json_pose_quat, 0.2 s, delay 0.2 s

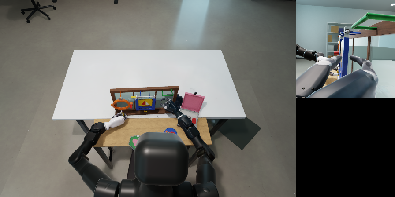R 554 -31 218, 5 95 30, 100 -7 4, 16, tips 1 93 167, 1 133 180, -12 97 120, -32 101 120, -51 103 118. L 541 243 64, 97 -4 -23, -5 -100 -2, 29, tips -13 109 156, -14 161 161, 5 116 106, 20 117 104, 41 119 104. Camera -81 41 1200, 56 1 -83, 3 -100 1
{"right": {"position": [0.554, -0.031, 0.218], "rotation": [0.543, -0.421, -0.415, -0.596], "gripper": 0.016, "thumb": [0.001, 0.093, 0.167], "index": [0.001, 0.133, 0.180], "middle": [-0.012, 0.097, 0.120], "ring": [-0.032, 0.101, 0.120], "little": [-0.051, 0.103, 0.118]}, "left": {"position": [0.541, 0.243, 0.064], "rotation": [0.006, 0.783, -0.026, 0.621], "gripper": 0.029, "thumb": [-0.013, 0.109, 0.156], "index": [-0.014, 0.161, 0.161], "middle": [0.005, 0.116, 0.106], "ring": [0.020, 0.117, 0.104], "little": [0.041, 0.119, 0.104]}}

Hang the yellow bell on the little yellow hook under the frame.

{"right": {"gripper": 0.021, "thumb": [0.001, 0.093, 0.166], "index": [0.001, 0.132, 0.180]}, "left": {"position": [0.543, 0.242, 0.066], "rotation": [0.008, 0.781, -0.027, 0.624], "gripper": 0.036}}
